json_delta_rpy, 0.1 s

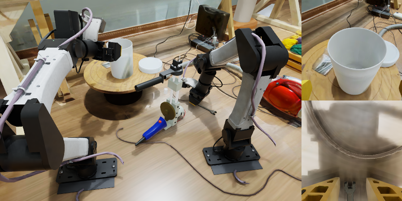R 294 -217 13, 12 11 -99, 67 -74 0, 28. L 309 171 307, 80 -46 -38, -48 -88 3, 93. Camera -339 86 615, 74 -10 -67, -13 -99 0

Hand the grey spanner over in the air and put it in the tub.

{"right": {"position": {"x": 0.7, "y": 0.3, "z": 0.0}, "grip": 0.20}, "left": {"position": {"x": -0.3, "y": -0.1, "z": 3.3}, "rotation": {"roll": 0.2, "pitch": 0.1, "yaw": -0.2}, "grip": 1.00}}
